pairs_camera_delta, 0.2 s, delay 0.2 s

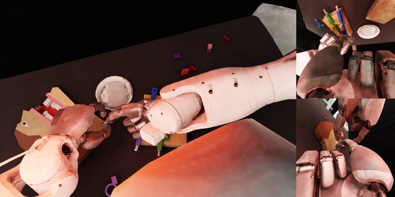R -109 60 652, -94 33 10, -18 -25 -95, 9, tips -46 -85 192, -46 -101 194, -28 -77 96, -8 -81 89, 9 -88 81. L -118 62 642, 33 12 94, -38 -89 25, 22, tips -52 77 194, -50 107 194, -29 79 95, -10 81 92, 9 87 82. Camera 801, 0 -37 -93

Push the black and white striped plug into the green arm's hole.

R: position x=+0 y=+0 z=+0 rotation rx=-0.1 ry=+0.0 rz=+0.0 grip=-9 thumb thumb_x=+0 thumb_y=+0 thumb_z=+0 middle middle_x=+0 middle_y=+0 middle_z=+0 | L: position x=+5 y=-1 z=+4 rotation rx=+0.1 ry=+0.1 rz=-0.1 grip=+2 thumb thumb_x=+0 thumb_y=+0 thumb_z=+0 index index_x=+0 index_y=+0 index_z=+0
